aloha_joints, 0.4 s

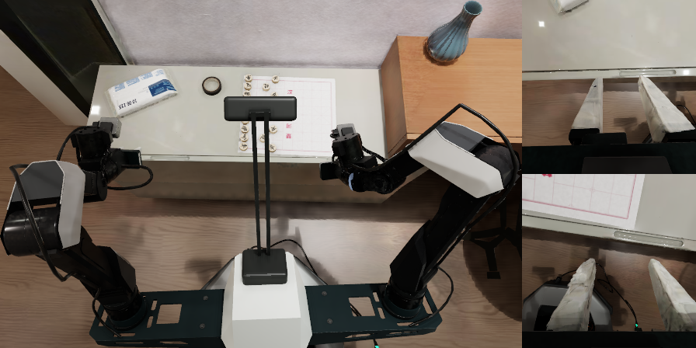R joints 39 82 -25 -27 -33 13, 291 -211 360, 52 4 -85, 9 -100 0, 59. L joints 8 68 -24 -27 -10 4, 331 343 413, 64 -4 -76, -6 -100 -1, 40. Camera -27 -2 1230, 32 0 -95, -4 -100 -1
[0.134, 1.184, -0.423, -0.475, -0.172, 0.077, 0.40, 0.673, 1.431, -0.429, -0.471, -0.574, 0.234, 0.59]

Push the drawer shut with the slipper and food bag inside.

done
